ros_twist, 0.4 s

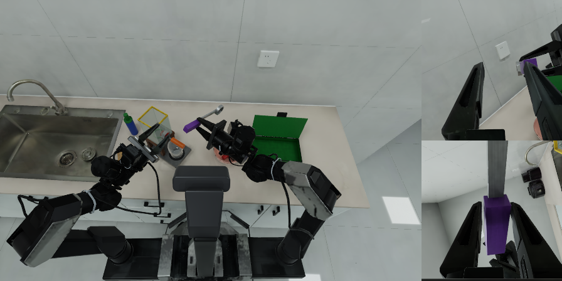R 339 21 382, 64 77 3, -26 25 -93, 24. L 271 132 432, 65 -68 33, -59 -73 -34, 39. Camera -95 -14 981, 52 -1 -85, 0 -100 1

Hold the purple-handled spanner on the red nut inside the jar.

right_twist: {linear: {x: -0.017, y: 0.062, z: 0.041}, angular: {x: 0.47, y: 0.25, z: 0.16}}
right_gripper: {position: 0.000}
left_twist: {linear: {x: 0.000, y: 0.000, z: 0.000}, angular: {x: 0.00, y: 0.00, z: 0.00}}
left_gripper: {position: 0.040}
